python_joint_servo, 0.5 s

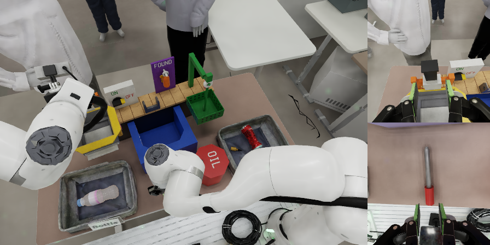R joints 23 4 35 -124 1 125 55, 272 48 74, -7 0 -100, 10 -100 0, 34. L joints -37 -29 11 -125 48 137 -53, 545 250 443, 81 9 -58, 11 -99 0, 45. Camera 53 45 988, 48 -15 -86, -29 -96 0
right.servo_j([0.408, 0.068, 0.616, -2.163, 0.025, 2.183, 0.954])
right.gripper.move(0.034)
left.servo_j([-0.653, -0.512, 0.188, -2.178, 0.833, 2.399, -0.923])
left.gripper.move(0.045)

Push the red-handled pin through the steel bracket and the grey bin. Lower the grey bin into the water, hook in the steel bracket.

right.servo_j([0.415, 0.120, 0.614, -2.194, -0.006, 2.254, 0.975])
left.servo_j([-0.638, -0.455, 0.213, -2.169, 0.845, 2.460, -0.932])
left.gripper.move(0.046)
